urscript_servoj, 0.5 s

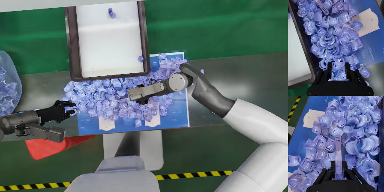R joints 69 55 -99 -102 37 8 47, 304 -64 85, -16 69 -70, 97 23 0, 14. L joints -65 92 86 -129 -13 -1 -50, 278 191 150, 13 -52 -84, -86 36 -36, 28. Camera 305 -104 774, 0 -1 -100, -8 -100 1
servoj([1.2042, 0.9642, -1.7192, -1.7837, 0.6404, 0.1318, 0.8235]) # right
rq_move(204) # right
servoj([-1.1402, 1.5978, 1.4937, -2.2500, -0.2305, -0.0111, -0.8758]) # left
rq_move(157) # left

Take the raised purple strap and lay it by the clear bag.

servoj([1.1187, 1.0258, -1.6825, -1.8895, 0.7694, 0.1031, 0.6372]) # right
rq_move(255) # right
servoj([-1.1243, 1.4205, 1.5083, -2.1455, -0.5080, 0.1337, -0.8380]) # left
rq_move(158) # left
